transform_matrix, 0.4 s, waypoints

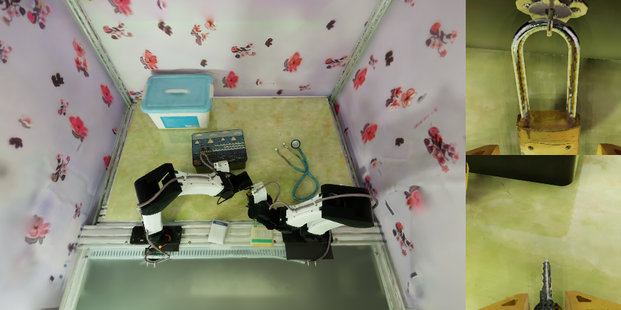R 174 -92 40, 83 32 -46, 37 -93 3, 15. L 232 36 27, 58 11 -81, 20 -98 1, 44. Camera -165 -3 950, 50 -1 -87, -1 -100 0
right matrix: 0.413 0.369 0.832 0.174 0.194 -0.929 0.316 -0.092 0.890 0.031 -0.455 0.040; gripper: 0.015
left matrix: 0.790 0.196 0.581 0.232 0.165 -0.981 0.106 0.036 0.591 0.012 -0.807 0.027; gripper: 0.044

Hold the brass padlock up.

right matrix: 0.413 0.367 0.834 0.174 0.177 -0.930 0.322 -0.088 0.893 0.015 -0.449 0.044; gripper: 0.009
left matrix: 0.790 0.175 0.587 0.241 0.158 -0.984 0.081 0.037 0.592 0.028 -0.805 0.013
